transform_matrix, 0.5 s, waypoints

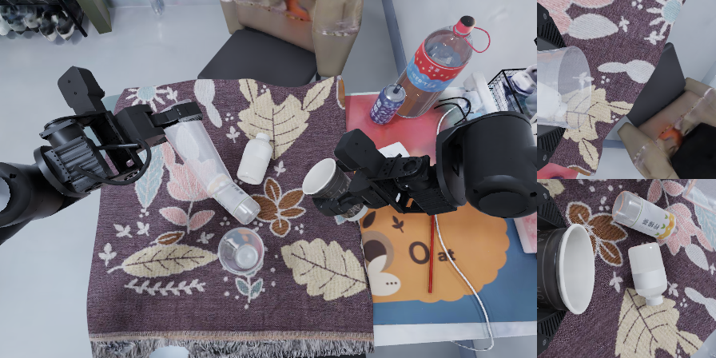R 392 -103 122, 27 42 -86, 83 -56 -1, 85. L 511 190 218, 53 -33 -78, 21 -84 50, 79. Camera 188 37 761, 33 -2 -94, -6 -100 0
right matrix: 0.488 0.829 0.274 0.392 0.714 -0.559 0.422 -0.103 0.503 -0.010 -0.864 0.122; gripper: 0.085
left matrix: 0.822 0.209 0.530 0.511 0.428 -0.840 -0.334 0.190 0.375 0.502 -0.779 0.218; gripper: 0.079

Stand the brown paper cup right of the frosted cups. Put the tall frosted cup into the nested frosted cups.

right matrix: 0.360 0.845 0.395 0.351 0.535 -0.534 0.655 -0.085 0.764 -0.024 -0.644 0.127; gripper: 0.071
left matrix: 0.717 -0.335 0.612 0.424 0.139 -0.791 -0.596 0.143 0.683 0.513 -0.520 0.307; gripper: 0.064
